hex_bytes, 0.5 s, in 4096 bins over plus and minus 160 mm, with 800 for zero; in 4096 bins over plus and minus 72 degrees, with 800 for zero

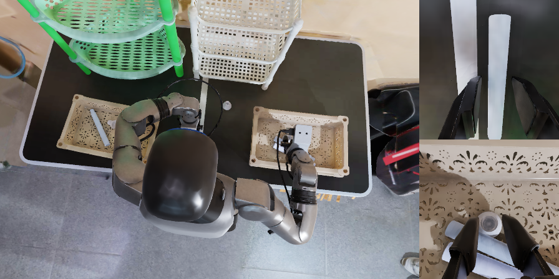R 286 852 219, 6 71 70, 99 2 -10, 27. L -55 906 250, -3 98 -22, -100 -1 10, 33. Camera 920, 2 97 24, 100 -2 0

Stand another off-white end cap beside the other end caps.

80B8057F5800800800FFF85B7F867680080080093F
